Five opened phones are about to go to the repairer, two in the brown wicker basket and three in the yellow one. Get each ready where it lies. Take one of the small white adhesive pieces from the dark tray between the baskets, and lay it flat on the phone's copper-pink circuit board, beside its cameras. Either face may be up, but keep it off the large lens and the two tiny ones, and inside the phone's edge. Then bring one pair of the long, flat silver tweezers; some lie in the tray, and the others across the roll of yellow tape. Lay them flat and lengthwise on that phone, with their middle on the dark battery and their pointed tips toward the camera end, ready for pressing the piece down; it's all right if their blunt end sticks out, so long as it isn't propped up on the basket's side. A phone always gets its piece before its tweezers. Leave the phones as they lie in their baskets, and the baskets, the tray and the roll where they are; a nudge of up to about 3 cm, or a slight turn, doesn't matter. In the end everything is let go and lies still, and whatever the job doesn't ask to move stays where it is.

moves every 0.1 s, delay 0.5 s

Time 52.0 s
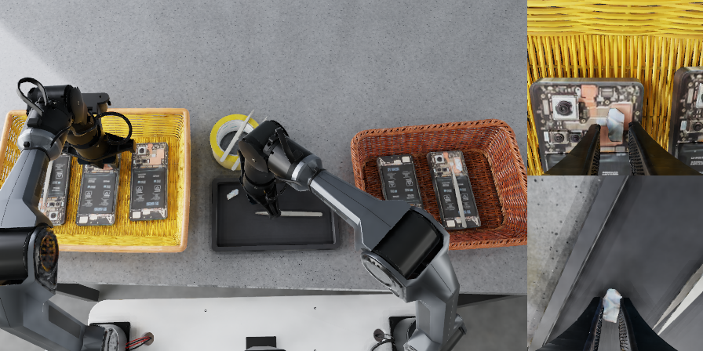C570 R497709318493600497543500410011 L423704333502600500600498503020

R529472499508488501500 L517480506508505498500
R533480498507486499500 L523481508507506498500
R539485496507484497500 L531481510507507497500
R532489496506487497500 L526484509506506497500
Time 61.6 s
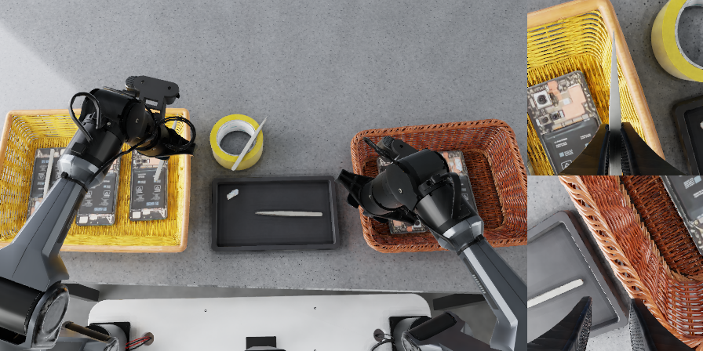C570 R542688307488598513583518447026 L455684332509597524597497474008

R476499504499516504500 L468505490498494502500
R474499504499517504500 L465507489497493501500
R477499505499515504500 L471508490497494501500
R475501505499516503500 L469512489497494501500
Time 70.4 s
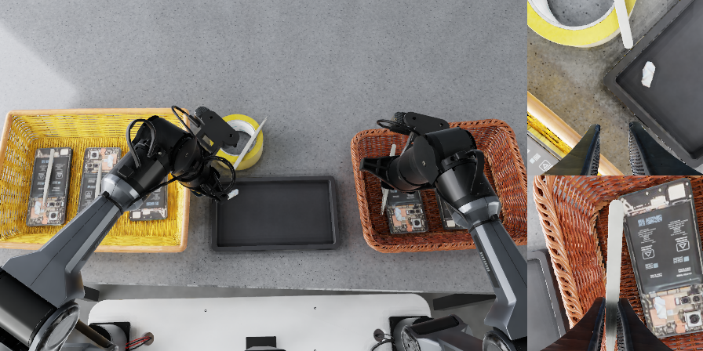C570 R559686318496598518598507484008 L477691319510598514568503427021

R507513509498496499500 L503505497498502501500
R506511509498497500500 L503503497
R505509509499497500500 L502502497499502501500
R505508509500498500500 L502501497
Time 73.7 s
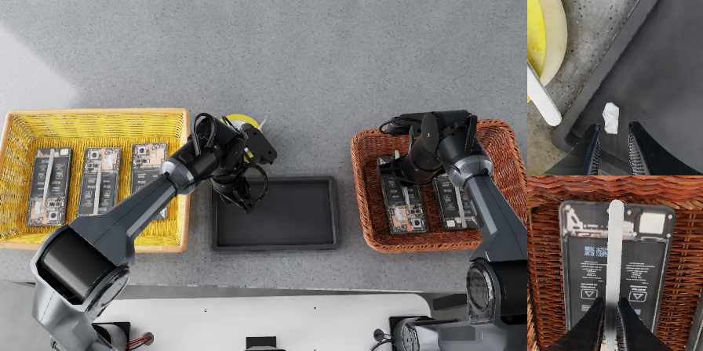C570 R569703322500600498600500509008 L486706318503600500557499418021

R500507495 L498511499
R500505495 L498509499
R500503495 L498507499
R500503495 L498506499
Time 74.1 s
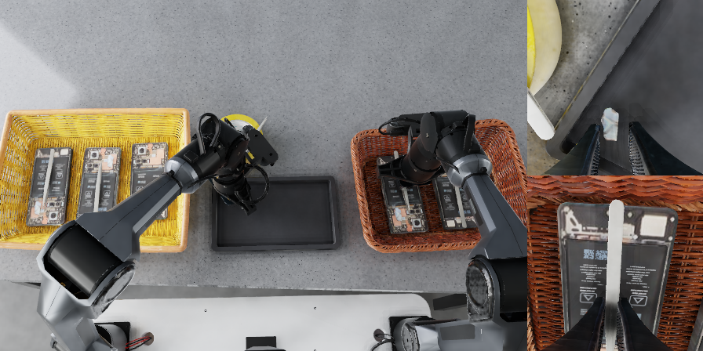C570 R569704323500600499600500509008 L486708318502600499557498418021

R500502495 L498506499
R500502496 L498505499
R500501497 L499503500
R500500498 L499502500
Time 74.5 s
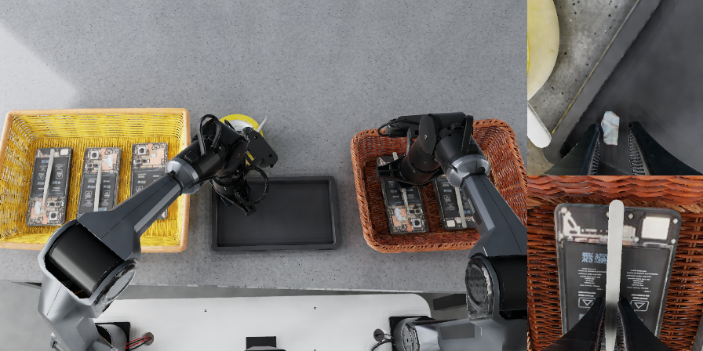C570 R569705323500600499600500509008 L485709318502600499557498418021

hold
hold
hold
hold
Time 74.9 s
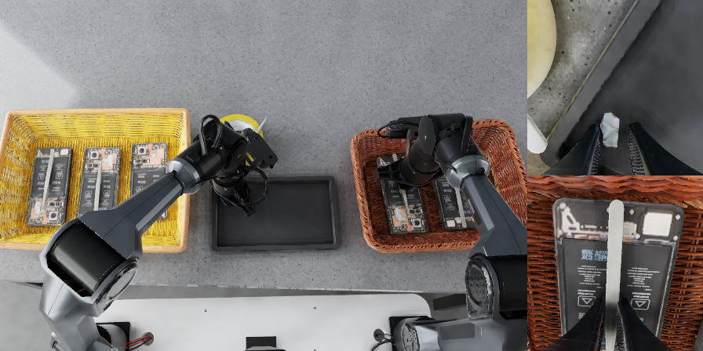C570 R569705322500600498600501509008 L485710318501600498557498418021

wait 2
R500500500500500500527 L499501500499500501487
R500500500500500500527 L499501500499500501487
R500500500500500500516 L501501499499500501494
L502501498
L502501498
L502501498
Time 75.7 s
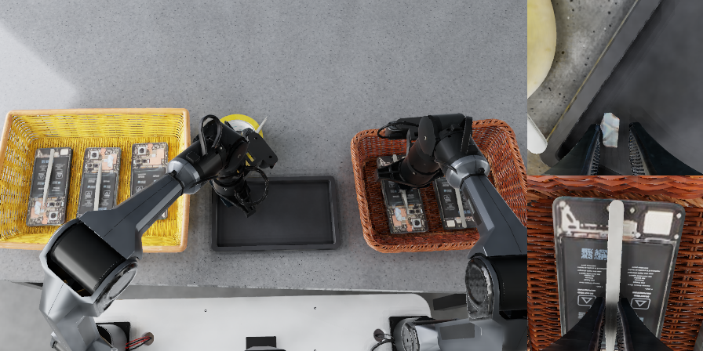C570 R569705322500600498600501509013 L485710318501600498557498418017

L502501498
R500494500 L501486499502499497500
R500489500502501500500 L500471500505498495500
R500487500 L500468500506498494500
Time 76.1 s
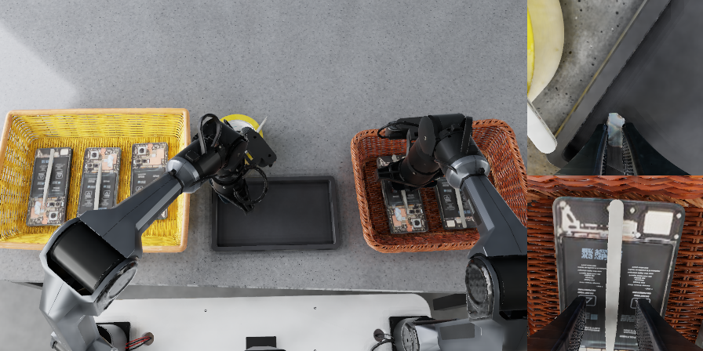C570 R569705322500600498600501509034 L485710319501600499558499418011

R500483500504500500500 L495459503508494492500
R500481500505500500500 L488455506509490492500
R500484501504500500500 L488461506508489493500
R500483500505500500500 L482466509507485493500
R500480500506500500500 L476470512506481494500
R500477499508500500500 L470474516505477495500
R500477498508500500500 L469477518505475495500
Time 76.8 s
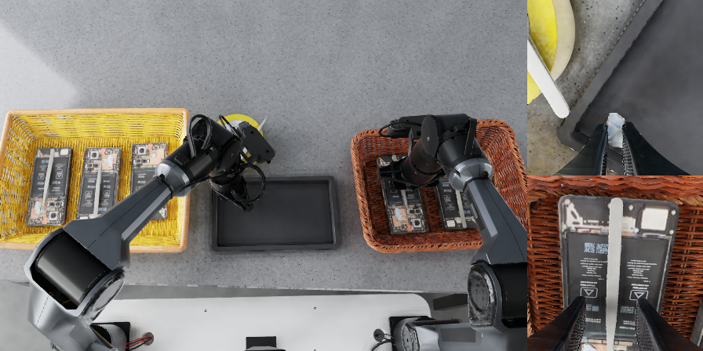C570 R569701322499600501600500509034 L484701319506600506560501420011

R500478498508500500500 L468482518504475496500
R499479497508500500500 L467486518503475497500
R499480497508500500500 L467489518502475497500
R499480497508500500500 L466492518502475497500
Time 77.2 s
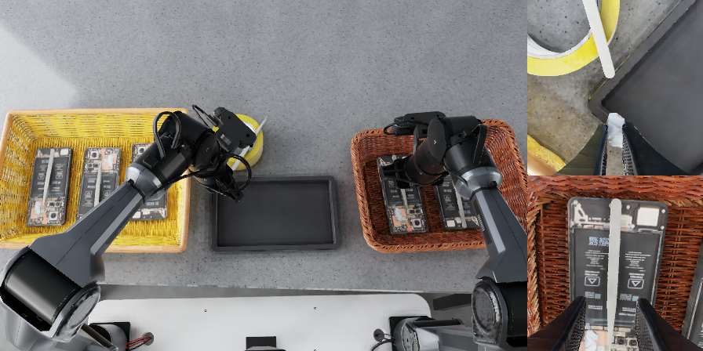C570 R569696321499600508600500509034 L478693322510599513574501433011

R499480498508501500500 L466494518501475497500
R499481499508501500500 L466495519501475497500
R499481499507501500500 L468499519501476498500
R499483500507501500500 L471502518500479499500
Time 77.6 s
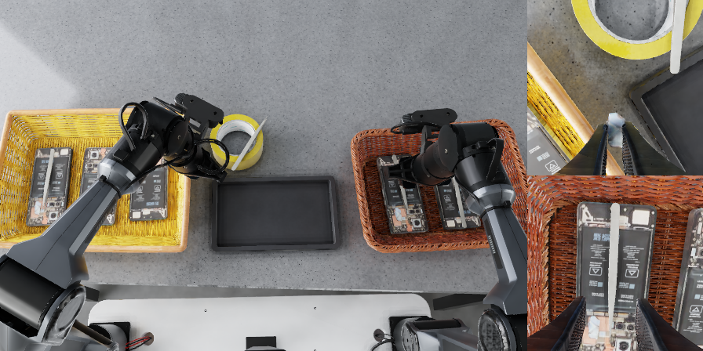C570 R570689320499599517600500509034 L468690327509598516590499456011

R499486502506500500500 L478503515500484499500
R499488504505500500500 L484505513500488500500
R498490505505500500500 L488505511500491500500
R498490505505501500500 L491505511500493500500
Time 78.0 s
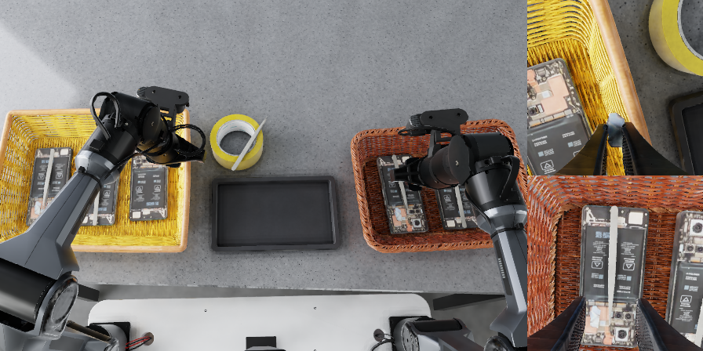C570 R570683319498597525600499509034 L458691331507598516598496479011

R498491506505501500500 L493503510500495500500
R498492507504501500500 L494502510501496500500
R498492507504500500500 L494500510502496500500
R498492507504500500500 L494499510502496500500
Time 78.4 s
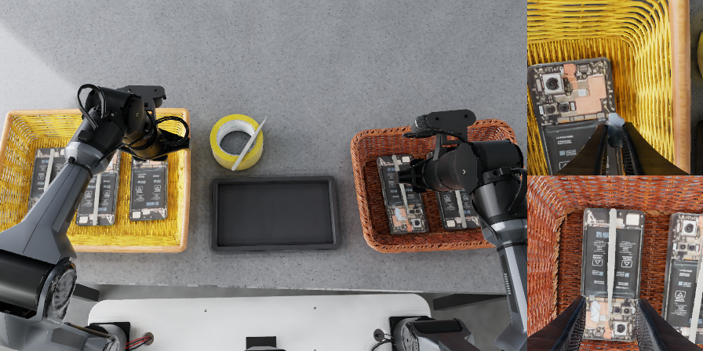C570 R570680318498596529600499508034 L451695333505599512600496497011

R498491507504500500500 L494499510502496500500
R498492507504500500500 L495498509502496500500
R498493508504500500500 L497495509503497500500
R498494508503500500500 L498493508504498500500
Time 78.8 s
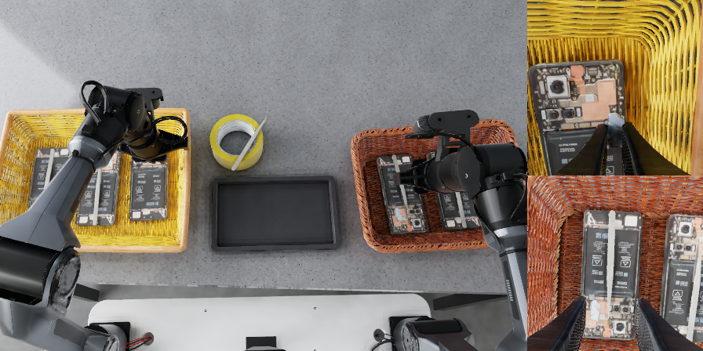C570 R570678317499595531600499508034 L449699334504600508600496501011

R498494508503500500500 L498492508504499500500
R498494508503500500500 L498492508504499500500
R498495508 L498492508504499500500
R498496507 L498493506503499500500
